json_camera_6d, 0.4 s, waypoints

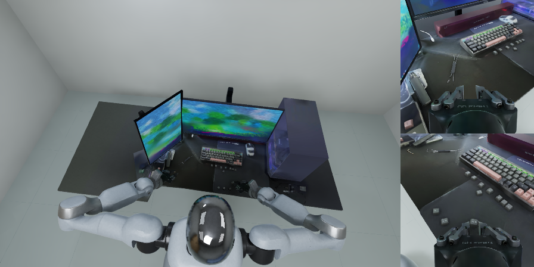R 234 344 1444, -49 -6 87, 75 -55 38, 18. L -162 260 1390, 49 -12 86, 75 56 -35, 25. Camera 1426, 3 -55 -83
{"right": {"position": [0.234, 0.344, 1.444], "rotation": [-0.455, -0.834, -0.312, 0.746, -0.548, 0.378], "gripper": 0.018}, "left": {"position": [-0.162, 0.260, 1.390], "rotation": [0.441, -0.820, -0.363, 0.750, 0.560, -0.353], "gripper": 0.025}}

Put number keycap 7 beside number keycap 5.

{"right": {"position": [0.246, 0.375, 1.438], "rotation": [-0.464, -0.828, -0.315, 0.728, -0.559, 0.397], "gripper": 0.005}, "left": {"position": [-0.162, 0.260, 1.390], "rotation": [0.442, -0.820, -0.363, 0.748, 0.560, -0.355], "gripper": 0.026}}
